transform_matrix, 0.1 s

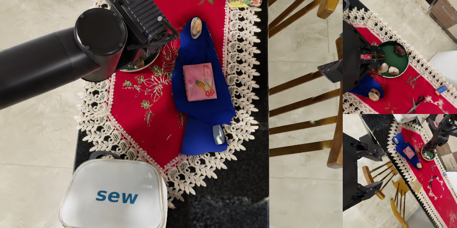R 492 -259 152, 20 27 -94, 82 -58 0, 75. L 543 116 22, 15 12 -98, 63 -78 0, 13. Camera 158 17 846, 30 3 -95, 3 -100 -2
right matrix: 0.543 0.816 0.199 0.492 0.769 -0.578 0.274 -0.259 0.339 0.004 -0.941 0.152; gripper: 0.075
left matrix: 0.763 0.629 0.149 0.543 0.617 -0.777 0.122 0.116 0.193 -0.001 -0.981 0.022; gripper: 0.013

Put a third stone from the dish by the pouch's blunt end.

right matrix: 0.544 0.815 0.197 0.492 0.768 -0.579 0.274 -0.259 0.338 0.002 -0.941 0.152
left matrix: 0.764 0.629 0.147 0.543 0.616 -0.778 0.123 0.116 0.192 -0.003 -0.981 0.033; gripper: 0.006
